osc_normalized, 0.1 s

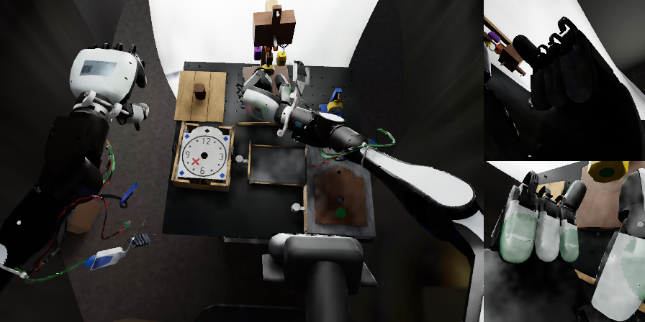R 632 47 63, 77 1 -63, -1 -100 -2, 39, tips 40 103 69, 43 42 78, 23 76 1, 39 72 -12, 53 71 -25. L 444 293 248, 36 -55 -75, 92 10 37, 28, tips 33 -100 75, 36 -49 83, 15 -76 10, 30 -76 -4, 44 -76 -15. Camera 114 81 784, 36 2 -93, 6 -100 0

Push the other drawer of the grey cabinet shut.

[-0.064, 0.011, 0.024, 0.026, 0.082, -0.034, 0.05, 0.000, 0.000, 0.000, 0.000, 0.000, 0.000, 0.000, 0.000, 0.000, 0.000, 0.000, 0.000, 0.000, 0.000, 0.000, 0.000, 0.000, 0.000, 0.000, 0.000, 0.000, 0.29, 0.000, 0.000, 0.000, 0.000, 0.000, 0.000, 0.000, 0.000, 0.000, 0.000, 0.000, 0.000, 0.000, 0.000, 0.000]
